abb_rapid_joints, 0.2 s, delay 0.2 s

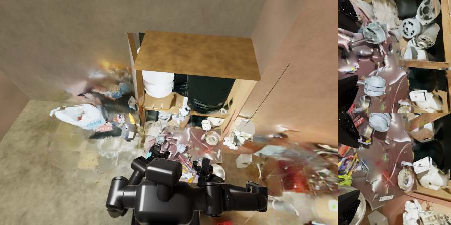R joints -15 -73 73 -133 -73 -16 -69, 333 -274 176, 71 -17 -68, -23 -97 0, 82. L joints 5 14 -24 -125 19 58 15, 439 51 171, 72 -28 -63, -36 -93 0, 82. Camera -132 -21 1547, 56 2 -83, 4 -100 1
T_ROB_R: MoveAbsJ [-14.9,-72.7,73.4,-133.2,-73.3,-15.6,-68.5], vmax, fine, tool0;
T_ROB_R: g_MoveTo 81.9;
T_ROB_L: MoveAbsJ [4.7,14.2,-23.9,-125.3,19.3,58.2,14.5], vmax, fine, tool0;
T_ROB_L: g_MoveTo 82.4;

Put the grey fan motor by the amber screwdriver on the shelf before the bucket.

T_ROB_R: MoveAbsJ [-12.4,-78.1,74.7,-135.5,-70.6,-18.9,-66.5], vmax, fine, tool0;
T_ROB_R: g_MoveTo 82.4;
T_ROB_L: MoveAbsJ [-3.8,11.1,-31.5,-115.2,22.0,57.8,19.4], vmax, fine, tool0;
